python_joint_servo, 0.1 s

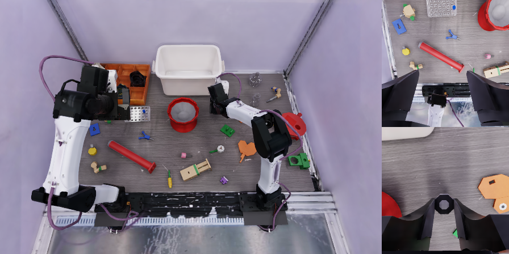R joints 25 113 76 -15 21 22, 452 -138 58, 68 -6 -73, -7 -100 2, 33. L joints -12 75 103 -84 -7 -10, 246 269 325, 57 0 -82, 0 -100 0, 86. Camera -171 7 968, 49 -1 -87, -1 -100 0
right.servo_j([0.433, 1.975, 1.334, -0.264, 0.362, 0.384])
right.gripper.move(0.033)
left.servo_j([-0.218, 1.312, 1.805, -1.466, -0.116, -0.172])
left.gripper.move(0.086)

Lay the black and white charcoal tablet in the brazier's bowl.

right.servo_j([0.433, 1.962, 1.344, -0.257, 0.364, 0.382])
right.gripper.move(0.018)
